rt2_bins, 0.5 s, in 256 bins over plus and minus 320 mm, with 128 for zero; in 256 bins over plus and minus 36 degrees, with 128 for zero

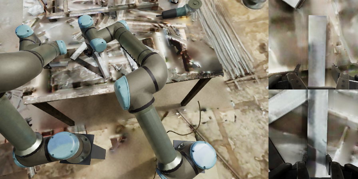R 594 284 22, 0 0 -100, 52 -86 0, 38. L 518 582 19, 0 0 -100, -99 -13 0, 65. Camera -47 -3 1017, 38 2 -92, 6 -100 1

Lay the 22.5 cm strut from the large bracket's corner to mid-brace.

0 128 127 132 128 127 128 101 128 128 128 128 127 126 113
